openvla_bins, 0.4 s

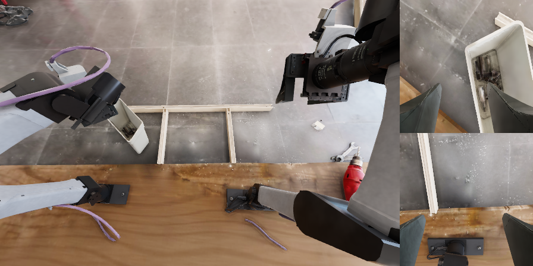R 264 -95 376, 2 -11 99, 100 3 -2, 87. L -354 -71 479, -55 -27 79, 79 -46 40, 52. Camera 618, -2 -39 -92

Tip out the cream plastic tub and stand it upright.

128 128 128 128 128 128 255 129 136 146 132 122 124 150
